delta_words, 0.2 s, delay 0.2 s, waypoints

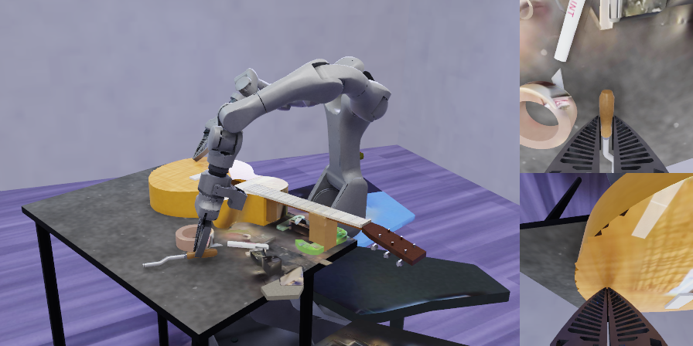R -242 682 2040, -58 70 -42, 58 0 -81, 0. L -177 762 1439, -26 96 -6, 24 0 -97, 20. Camera 796, 0 34 94, 100 0 0

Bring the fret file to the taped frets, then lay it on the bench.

R right 2 down 4 away 1 tipright 1 L right 4 down 8 near 1 tipaway 0 open 24
